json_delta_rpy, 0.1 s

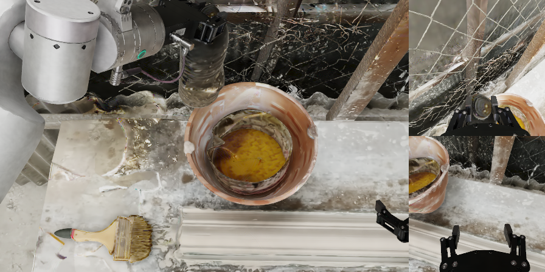R 462 -326 199, 79 20 -58, 26 -97 1, 71. L 674 -8 407, 64 -52 -57, -60 -80 6, 30. Camera 298 -3 856, 40 0 -92, 0 -100 0

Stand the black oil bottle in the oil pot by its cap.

{"left": {"position": {"x": -3.7, "y": -7.1, "z": -2.4}, "rotation": {"roll": 0.1, "pitch": 0.7, "yaw": -0.7}, "grip": 0.00}}
